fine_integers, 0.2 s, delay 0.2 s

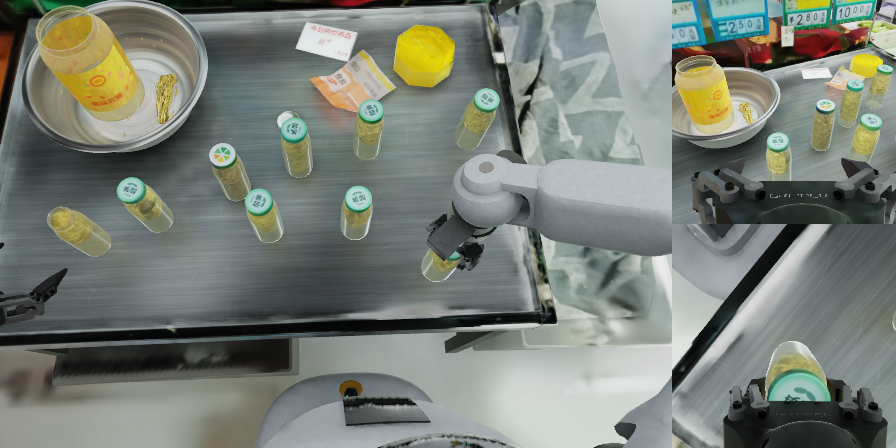R 357 -177 105, 0 0 -100, 77 64 0, 62. L 308 460 344, 76 -31 -57, -39 -92 -2, 102. Camera 96 43 1015, 34 -1 -94, -4 -100 0
35719,-17711,10482,13248,28455,-29,6176,30822,46016,34385,25902,-5422,13511,10180

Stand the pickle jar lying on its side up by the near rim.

35706,-17698,12803,13253,28463,-47,2098,30822,46016,34385,25902,-5422,13511,10180
